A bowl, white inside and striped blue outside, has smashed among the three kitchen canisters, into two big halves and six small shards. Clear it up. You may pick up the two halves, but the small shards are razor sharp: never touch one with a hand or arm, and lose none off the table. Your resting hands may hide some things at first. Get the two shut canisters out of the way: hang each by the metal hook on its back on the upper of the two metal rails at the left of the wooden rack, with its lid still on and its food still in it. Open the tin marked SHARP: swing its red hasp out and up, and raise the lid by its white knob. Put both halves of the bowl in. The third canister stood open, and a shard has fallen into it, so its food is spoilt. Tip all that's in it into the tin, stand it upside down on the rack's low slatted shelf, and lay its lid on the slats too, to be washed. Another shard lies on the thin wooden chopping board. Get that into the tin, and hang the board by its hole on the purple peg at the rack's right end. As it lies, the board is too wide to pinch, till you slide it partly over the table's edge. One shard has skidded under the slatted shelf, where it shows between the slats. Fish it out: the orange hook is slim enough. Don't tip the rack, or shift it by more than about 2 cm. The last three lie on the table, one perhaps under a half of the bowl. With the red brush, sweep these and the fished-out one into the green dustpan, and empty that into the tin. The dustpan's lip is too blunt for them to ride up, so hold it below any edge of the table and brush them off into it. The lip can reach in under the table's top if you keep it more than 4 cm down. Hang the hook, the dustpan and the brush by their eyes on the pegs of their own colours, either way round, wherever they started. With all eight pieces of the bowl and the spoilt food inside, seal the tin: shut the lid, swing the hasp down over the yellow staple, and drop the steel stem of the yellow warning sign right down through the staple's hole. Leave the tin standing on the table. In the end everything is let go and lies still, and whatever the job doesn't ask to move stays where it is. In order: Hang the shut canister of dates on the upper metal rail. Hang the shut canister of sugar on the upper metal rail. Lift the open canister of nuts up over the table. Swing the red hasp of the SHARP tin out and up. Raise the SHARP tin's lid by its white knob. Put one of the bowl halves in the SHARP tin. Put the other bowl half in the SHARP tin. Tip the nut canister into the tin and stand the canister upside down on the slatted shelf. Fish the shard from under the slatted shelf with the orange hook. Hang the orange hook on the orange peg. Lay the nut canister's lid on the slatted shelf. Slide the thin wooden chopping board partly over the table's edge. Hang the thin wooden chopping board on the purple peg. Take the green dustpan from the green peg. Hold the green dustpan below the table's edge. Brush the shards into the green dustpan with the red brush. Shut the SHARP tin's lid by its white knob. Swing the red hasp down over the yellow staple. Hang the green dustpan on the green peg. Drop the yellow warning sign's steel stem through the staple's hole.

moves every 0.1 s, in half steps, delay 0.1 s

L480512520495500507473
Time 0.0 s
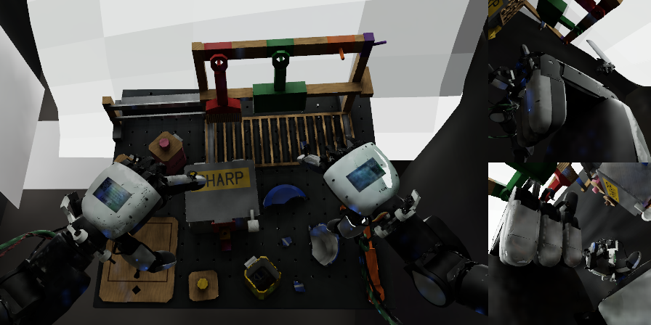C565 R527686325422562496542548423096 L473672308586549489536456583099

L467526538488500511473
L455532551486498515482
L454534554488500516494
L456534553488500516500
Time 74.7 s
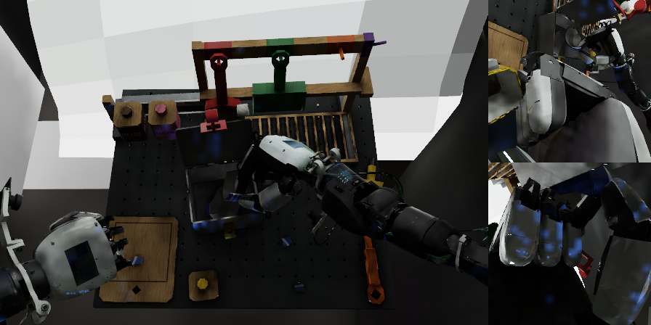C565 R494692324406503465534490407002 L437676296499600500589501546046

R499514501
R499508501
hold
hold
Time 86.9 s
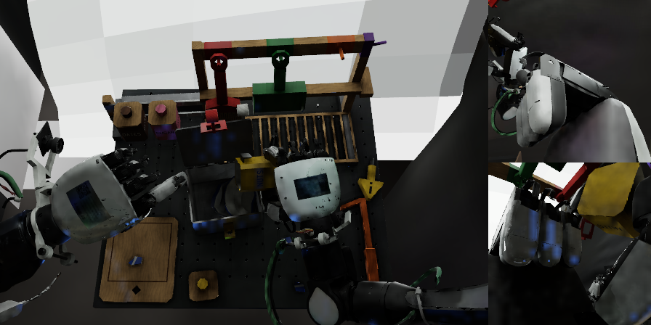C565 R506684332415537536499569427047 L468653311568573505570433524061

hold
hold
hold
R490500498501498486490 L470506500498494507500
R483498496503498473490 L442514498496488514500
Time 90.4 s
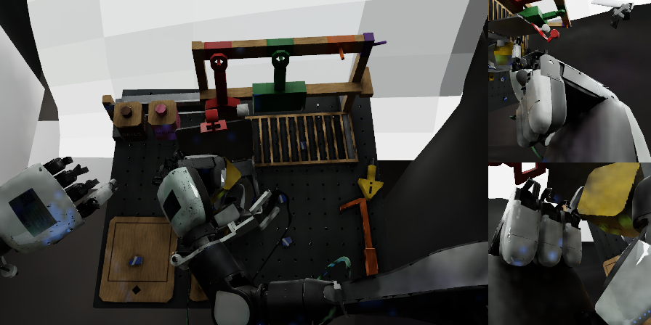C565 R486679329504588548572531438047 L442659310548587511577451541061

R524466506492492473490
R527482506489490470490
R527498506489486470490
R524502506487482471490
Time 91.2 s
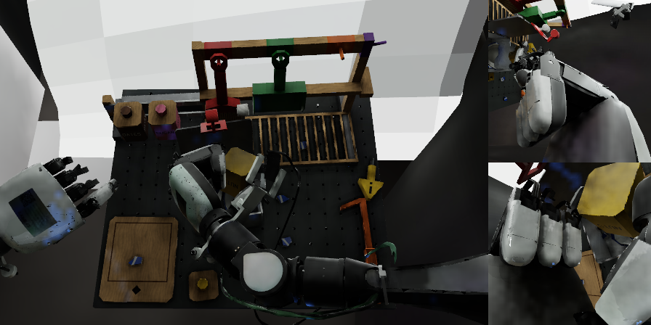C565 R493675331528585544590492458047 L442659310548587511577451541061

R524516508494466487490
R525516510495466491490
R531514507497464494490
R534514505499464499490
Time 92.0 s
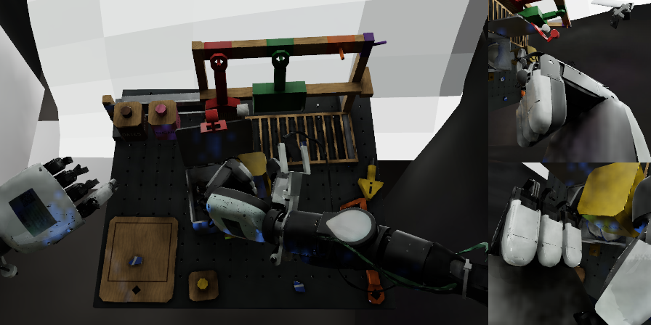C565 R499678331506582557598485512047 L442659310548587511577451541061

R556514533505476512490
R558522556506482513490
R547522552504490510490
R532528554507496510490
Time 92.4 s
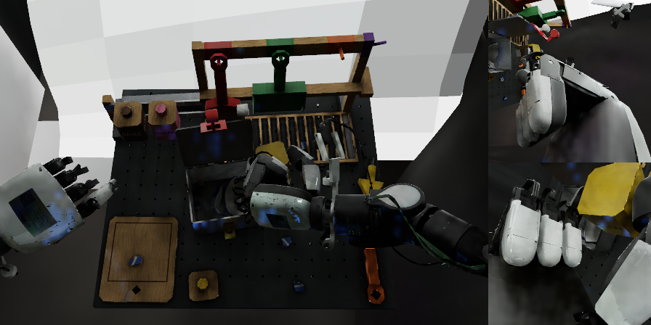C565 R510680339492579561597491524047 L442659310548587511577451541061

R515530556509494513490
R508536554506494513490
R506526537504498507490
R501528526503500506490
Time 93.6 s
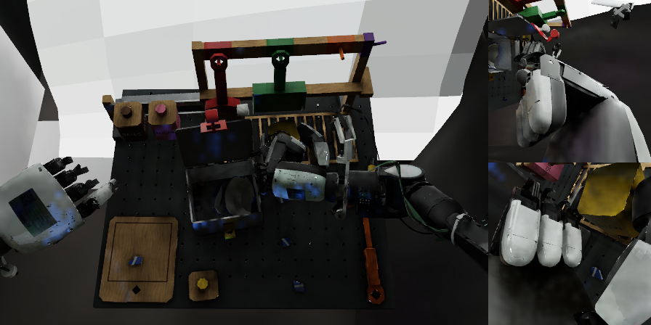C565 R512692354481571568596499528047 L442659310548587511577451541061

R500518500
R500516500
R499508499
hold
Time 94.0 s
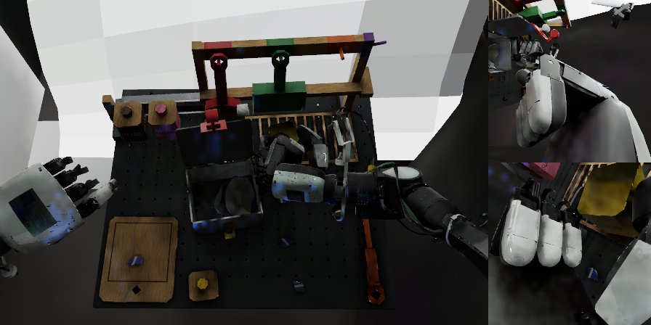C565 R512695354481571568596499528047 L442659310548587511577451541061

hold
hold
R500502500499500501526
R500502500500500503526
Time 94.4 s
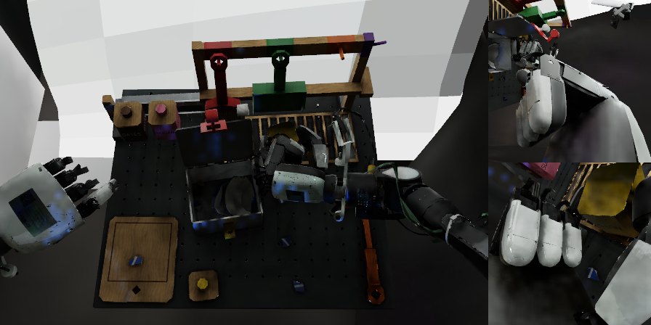C565 R512695354481571568596500528047 L442659310548587511577451541061

R510478472499502501521
R521456446496502498512
R534464430487502498508
R548484433482506498506
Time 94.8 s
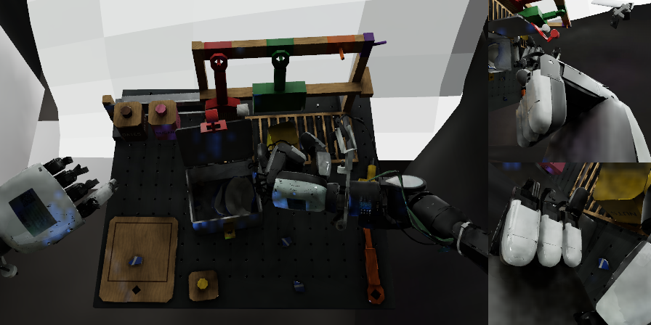C565 R513690345480573565596502528062 L442659310548587511577451541061

R550500439480508496505
R549508438478508493500
R549512438476508494500
R547510439478508496500
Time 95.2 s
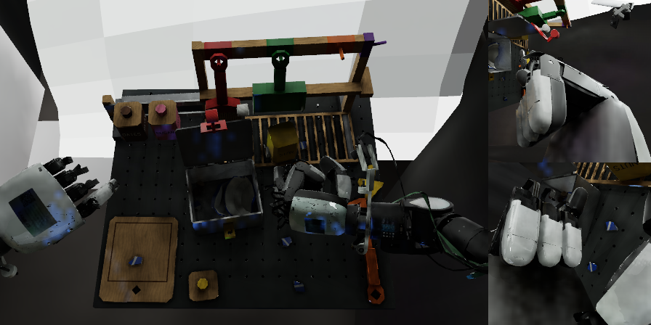C565 R522691334485583554597503523063 L442659310548587511577451541061

R549514440476508494500
R549514438476508494500
R549512440476508494500
R547512439476508494500
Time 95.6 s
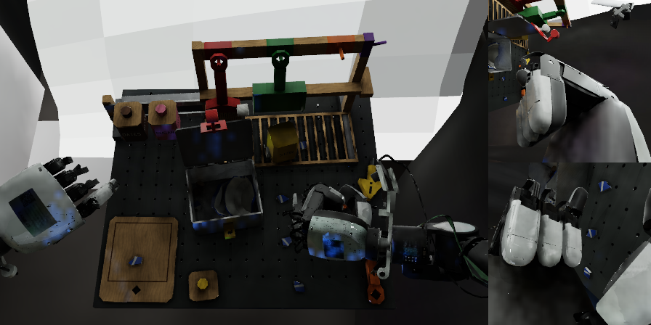C565 R530695322490591540598503517063 L442659310548587511577451541061

R547512439476508494500
R547512439476508494500
R546512440476506494500
R546512440476508494500
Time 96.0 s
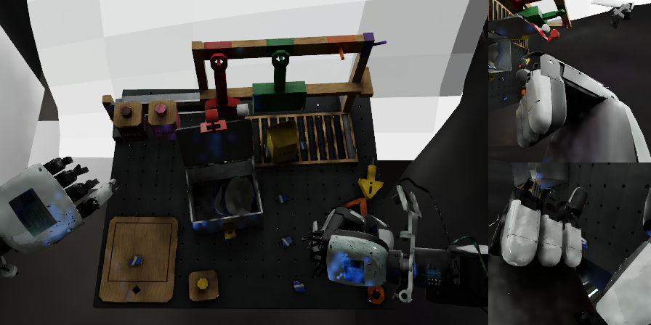C565 R539698311495597524599502512063 L442659310548587511577451541061

R541510444479508495500
R528506462486504496500
R522504470489502499500
R523506472489504499500
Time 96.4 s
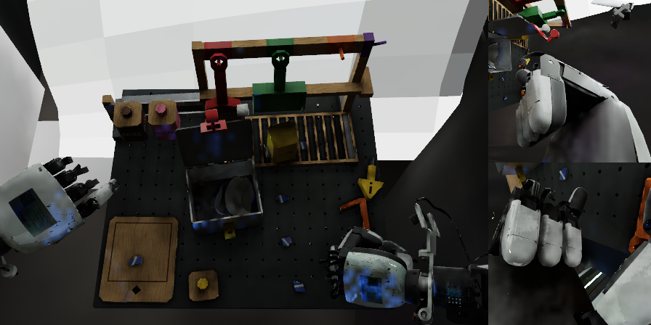C565 R544700303497599514600502508063 L442659310548587511577451541061

R522508470487504498500
R518506476490504498500
R514502480493502498500
R511502482493502498500
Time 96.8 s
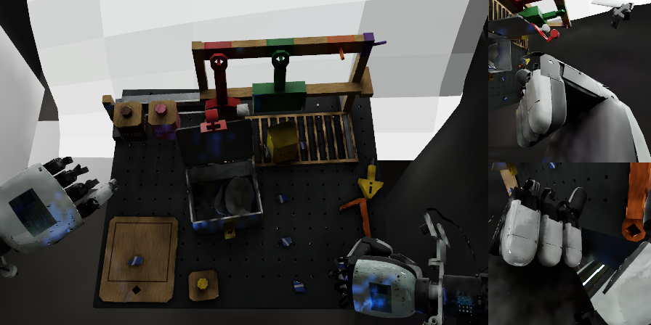C565 R548701298499600507600501505063 L442659310548587511577451541061

R509502486
R509502486494502500500
R511502485493502498500
R511500488
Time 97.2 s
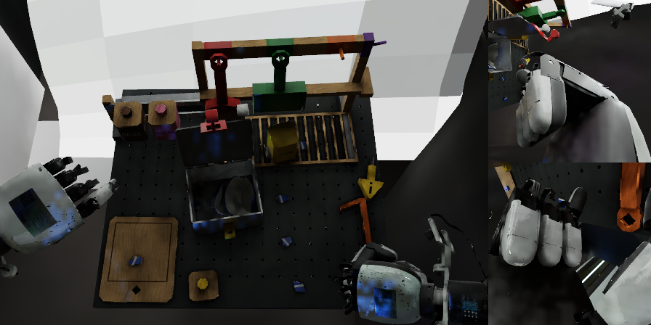C565 R550702295499600503600500504063 L442659310548587511577451541061

R505500493
R502500496
hold
hold
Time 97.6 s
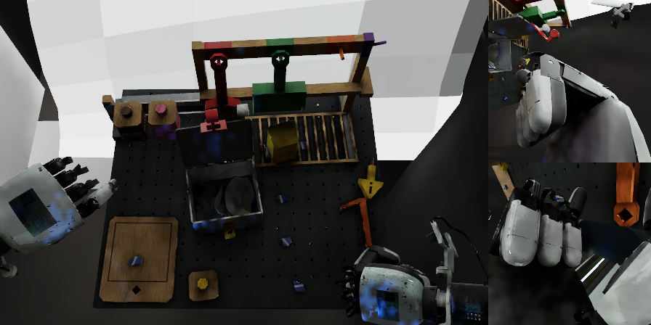C565 R550702295500600502600500504063 L442659310548587511577451541061

hold
R503512500499498501468
R503522500499498501468
R504526502499498499478
R501524499499498499492
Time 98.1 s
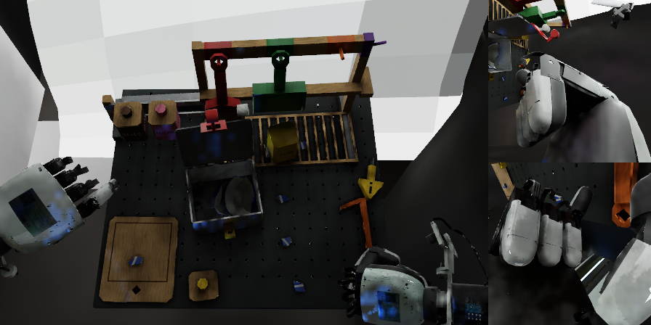C565 R550705294499600502600501505036 L442659310548587511577451541061

R500520500
R501518499
R500516500
R501518501
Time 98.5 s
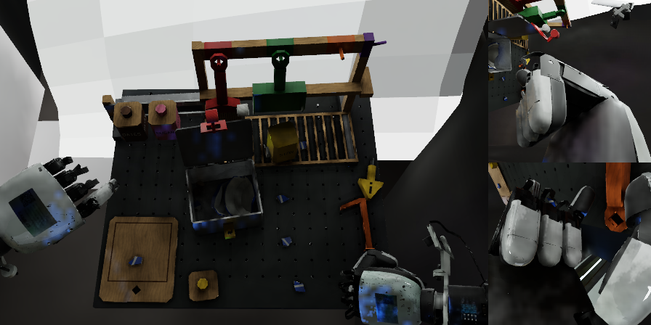C565 R551708294500600502600500506035 L442659310548587511577451541061

R501516501
R500512500
R500506500
hold
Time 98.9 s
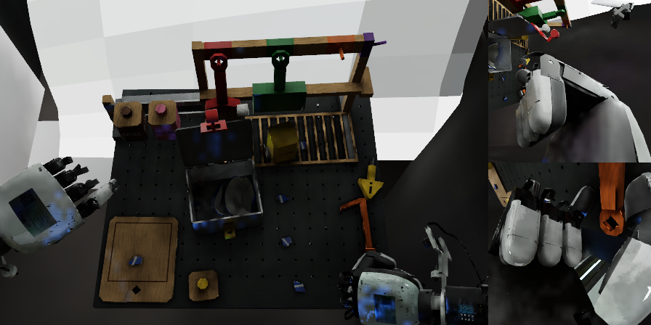C565 R550710294500600502600500506035 L442659310548587511577451541061

hold
R503504500500500500467
R501508501500500500467
R500506500500500500482
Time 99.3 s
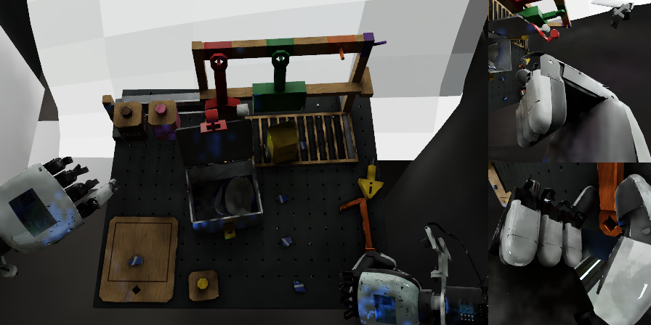C565 R551710295499600502600501506016 L442659310548587511577451541061

R500504500500500500488
R500504500500500500488
R500504500499500499488
hold
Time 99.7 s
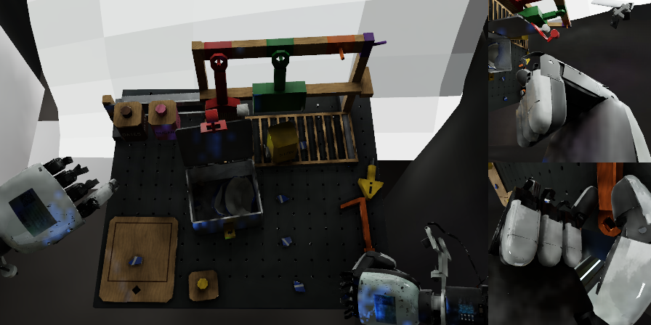C565 R550710295499600502600501506016 L442659310548587511577451541061

hold
R503504497
R503504497
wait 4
R500482500
R500462500
R493448504499502501490
R482436510500504503490
R461454522496508504490
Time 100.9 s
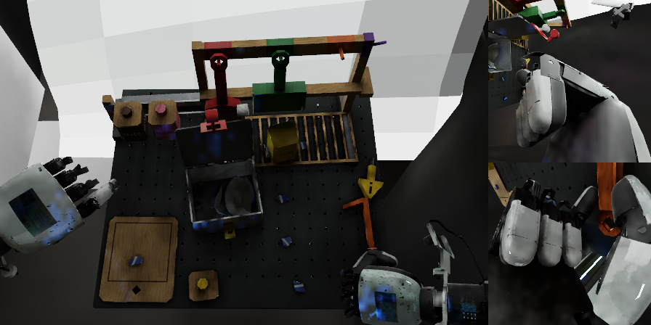C565 R550704294501600498600499503016 L442659310548587511577451541061

R448474525494512503490
R446488527494510503490
R461492513497504505490
R465492512498502504490
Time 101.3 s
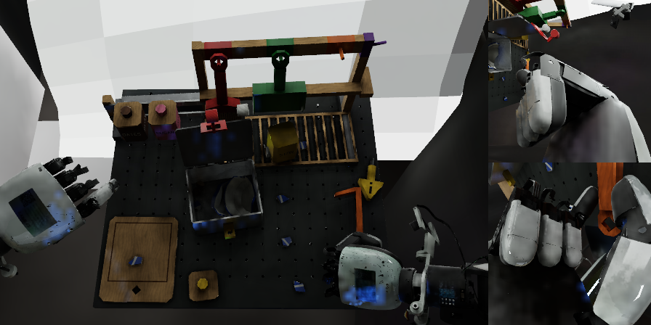C565 R542701299500600493600500496016 L442659310548587511577451541061

R468496510494504503490
R467494511497504503490
R468494507498502504490
R471494504498500504490
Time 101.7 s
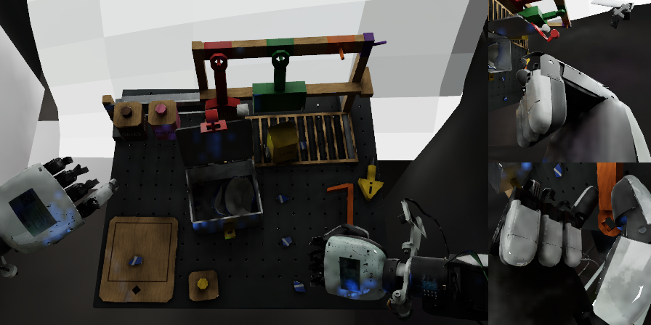C565 R538701301500599489600499491016 L442659310548587511577451541061

R477494504497500503490
R478496506497502503490
R478494506
R479496503498500504490
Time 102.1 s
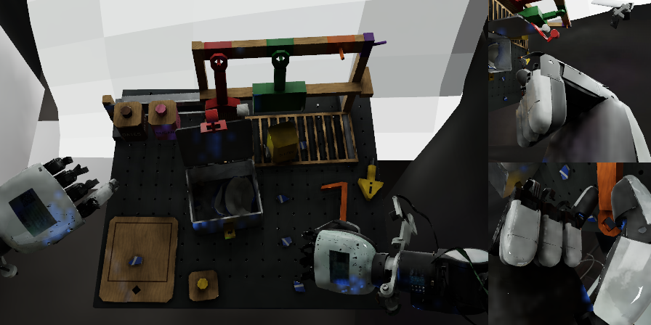C565 R536701302500599486599498489016 L442659310548587511577451541061

R484496501
R490496498
R494496500
R496496498
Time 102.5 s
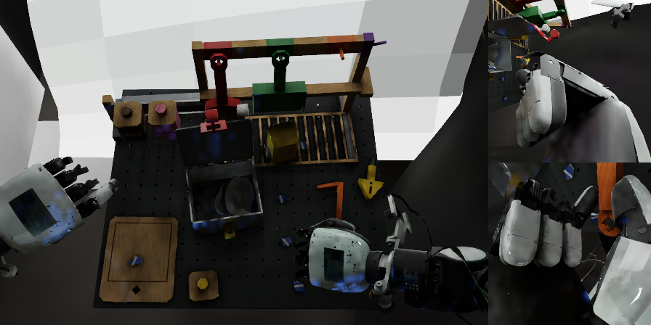C565 R534701302499599486599499488016 L442659310548587511577451541061

R496496498
R496496498
R496496498
R496496498
R496496498
R496496498
R496496498
R497498500
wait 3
R500510506501494504490
R502522511501490507490
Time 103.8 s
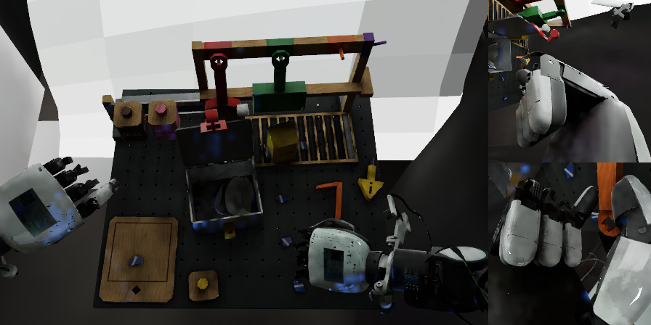C565 R533701302497599487600502491016 L442659310548587511577451541061

R504524513500494506490
R505520514
R502510520
R501504526
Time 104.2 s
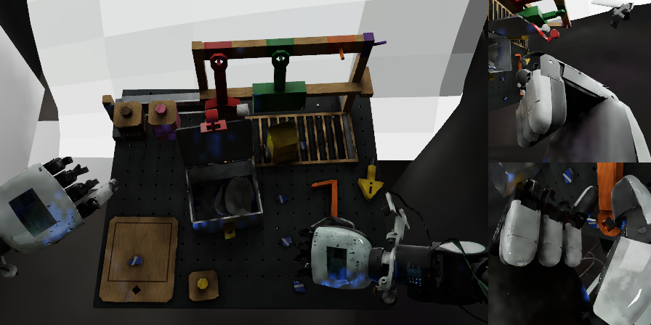C565 R534705305495599486600504494016 L442659310548587511577451541061

R502502520
R502500520
R500500518
R502500520
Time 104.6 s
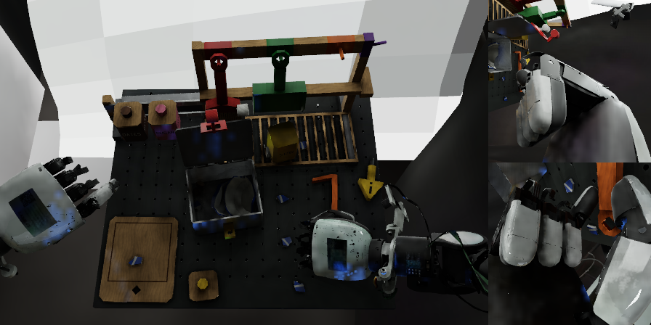C565 R534705308496599486600503493016 L442659310548587511577451541061

R502500514
R501500513
R499498514
R499498517
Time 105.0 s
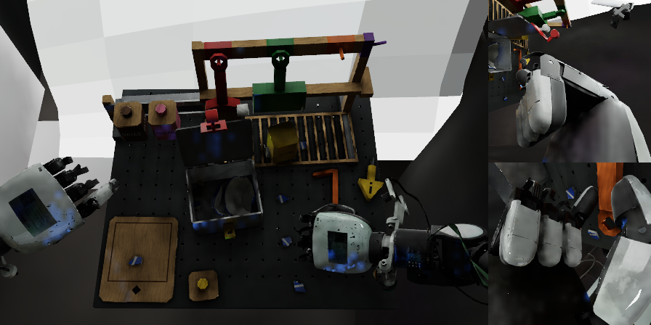C565 R535705311496599486600503493016 L442659310548587511577451541061

R502500517
R501500510
R500500506
hold
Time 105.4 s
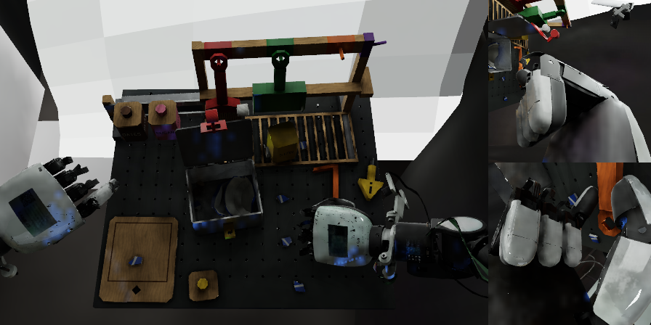C565 R535705313496599486600503493016 L442659310548587511577451541061

hold
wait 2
R499500520500502503490
R499502538501504504490
R501510550507504502490
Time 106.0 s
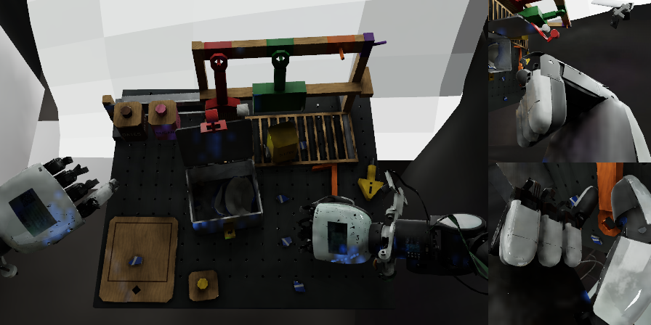C565 R535705316494599486600505493016 L442659310548587511577451541062

R503516548511502501490
R502518547511500501490
R500516545510500499490
R503514548507500499490
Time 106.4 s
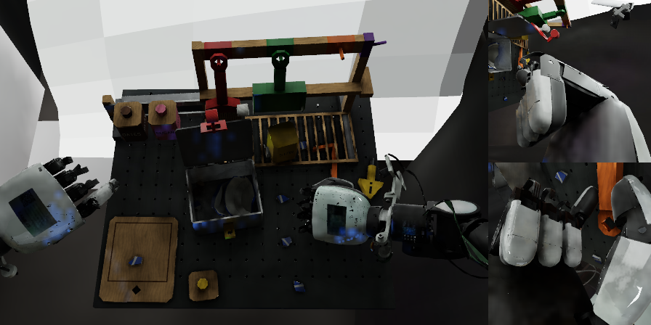C565 R535707326494600494600506492016 L442659310548587511577451541062

R503512548
R490506533503494500490
R474502516503488500490
R464502502501484501490
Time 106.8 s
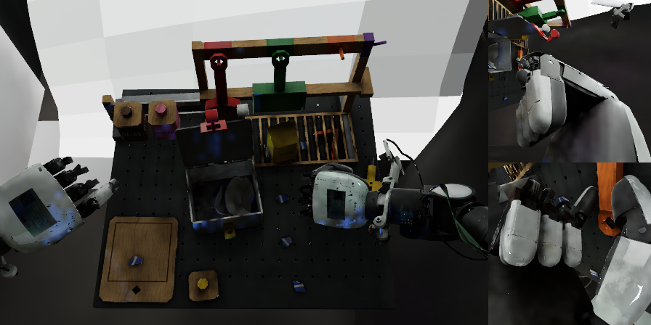C565 R535709332495600496600505495016 L442659310548587511577451541062

R460500498501484501490
R481498476497486500490
R504494456494488500490
R516488446492488500490
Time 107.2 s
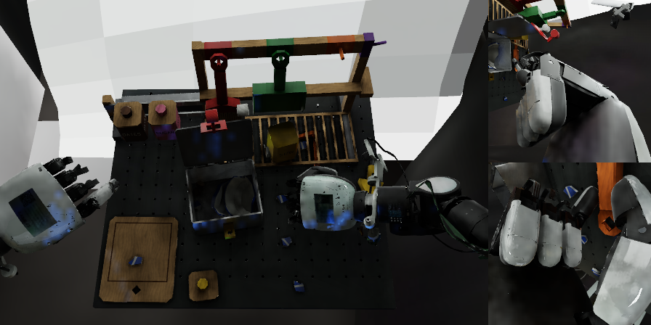C565 R529708328494600494600506506016 L442659310548587511577451541062

R523482445489490499490
R523480447489490499490
R523482447490490498490
R517490444496494498490
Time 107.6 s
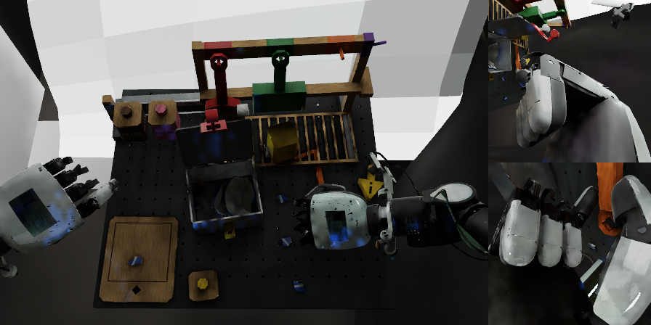C565 R533706318496599486599506513016 L442659310548587511577451541062

R512494441
R508498437
R506498444
R505500458
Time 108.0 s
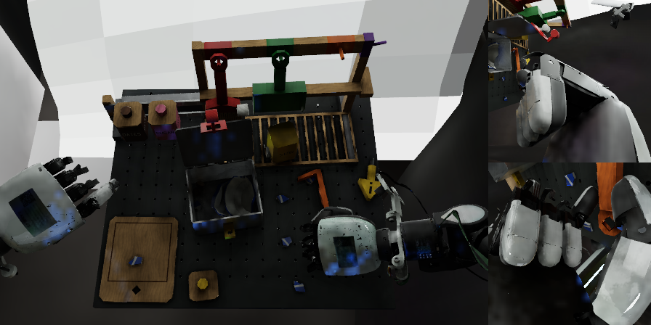C565 R534705307496599486599506515016 L442659310548587511577451541062

R505492482
R504484499
R504468504
R503452503
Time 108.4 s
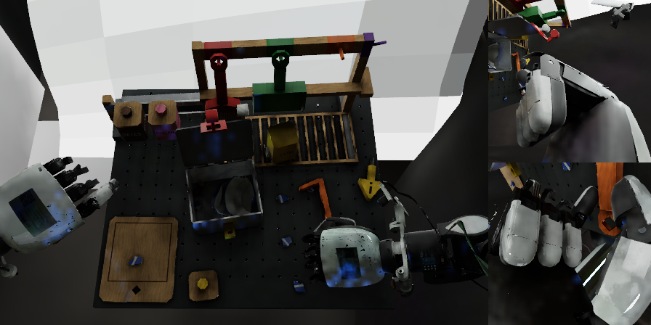C565 R535703305497599484599505514016 L442659310548587511577451541062

R501464501
R503484503
hold
hold
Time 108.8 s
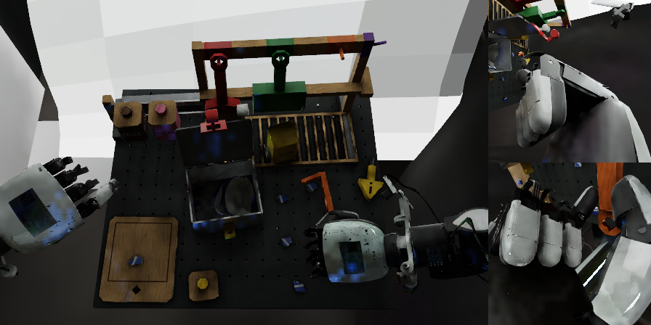C565 R535698305496599485599506514016 L442659310548587511577451541062

hold
R495510507499504499490
R490522519500508497490
R489528521500508497490
R488530513
R493530507499502499490
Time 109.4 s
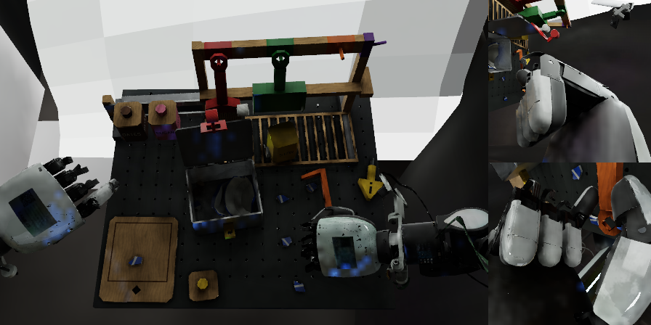C565 R533702308497599486599504510015 L442659310548587511577451541062

R497528503
R501518486
R502508469
R502502460
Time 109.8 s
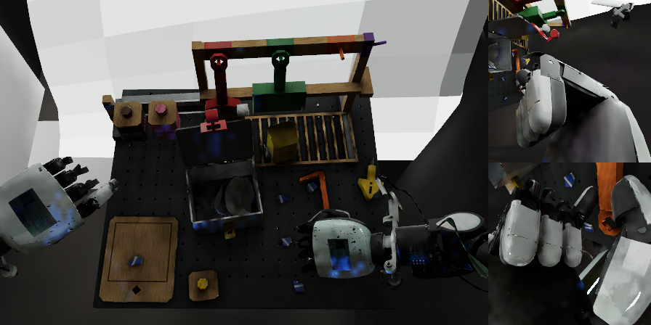C565 R533706307498599486600503509015 L442659310548587511577451541062

R501498456
R504500459
R505500461
R506500462
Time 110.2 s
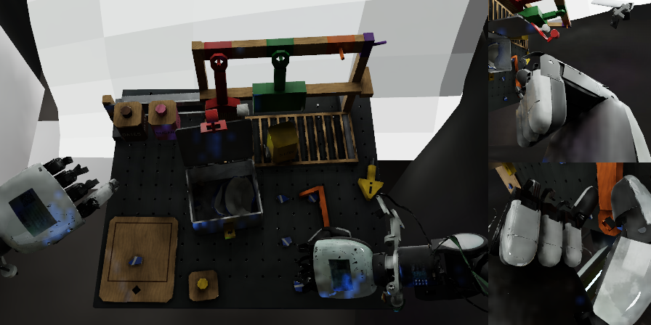C565 R533706299497599486599504510015 L442659310548587511577451541062

R505498461
R504496480
R501496501
R502472509
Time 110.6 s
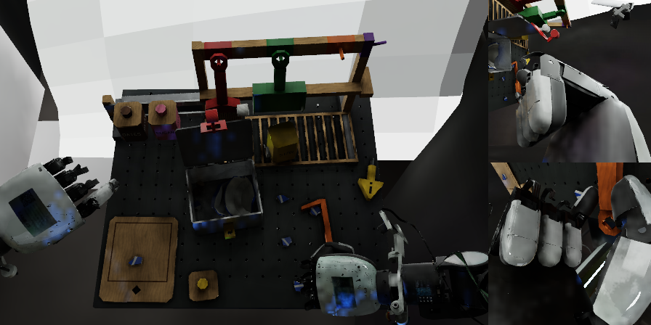C565 R533706295497599485599504510015 L442659310548587511577451541062

R503446506
R504456507
R501478504
R503496503
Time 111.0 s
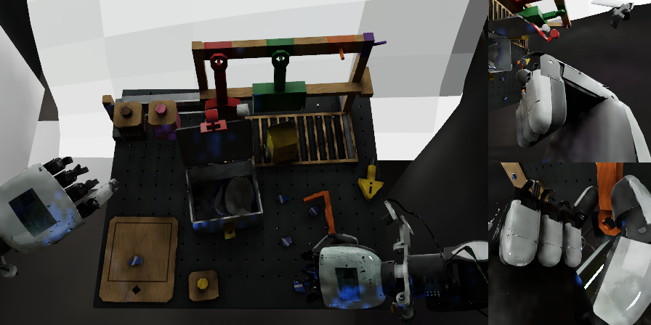C565 R534699296497599485600504509015 L442659310548587511577451541062

hold
hold
hold
R498486504489506499490 L500500500500500500470
R495474510479510500490 L501500499500500500470
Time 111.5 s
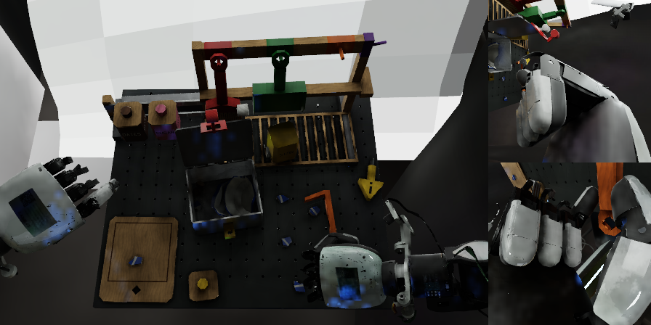C565 R534699295498598479600503507015 L442659310548587511577451541056

R493462522480510502490 L500500500500500500480
R497460527480510502490 L500500500500500500494
R498462528481512503490 L530502497514504504500
R497462527481512503490 L560504495527506506500
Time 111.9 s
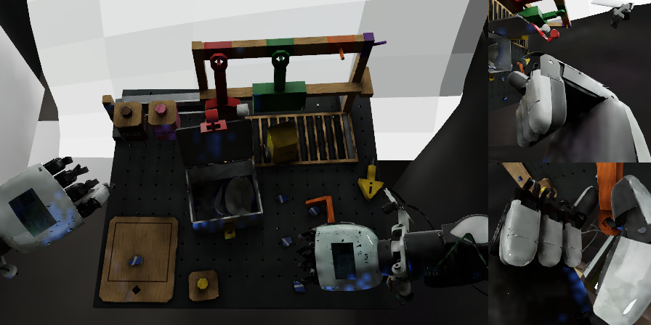C565 R533692298495593463600505499015 L442658311546587517578451539036

R496474520487506501490 L560508486517508501500
R495474521489506502490 L569512481516510499500
R493468517479510503490 L574510490527508503500
R495474518486508502490 L563510487517508501500
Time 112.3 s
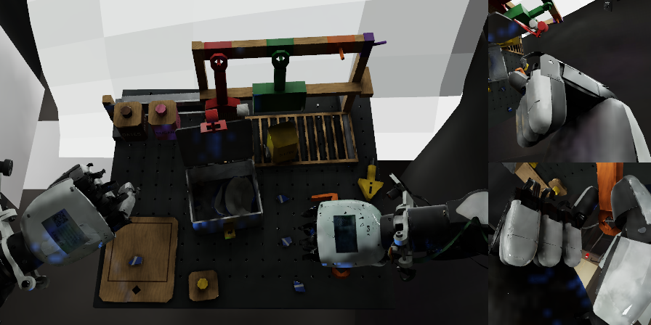C565 R533687300491586449599504491015 L453658311543584533582448526036

R493472522486508502490 L570514483514510501500
R493466517474510501490 L574510490525508504500
R493470519483506502490 L560510489517506501500
R493470522484506503490 L569514484515510502500
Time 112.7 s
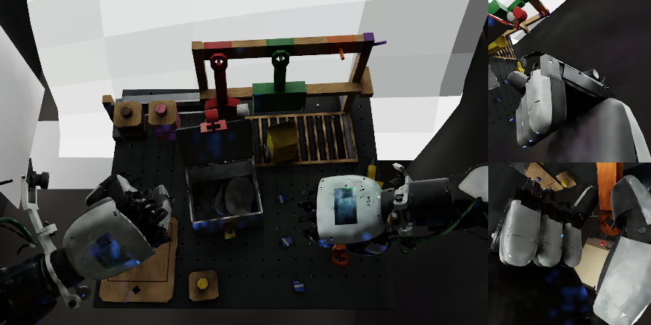C565 R532681303487578439599504484015 L466660309543580542584447514036

R492466518474510501490 L574512490525508504500
R493472519483508502490 L564512488517508501500
R493472522483508502490 L570512483516510499500
R493468517474510501490 L576510489525508504500
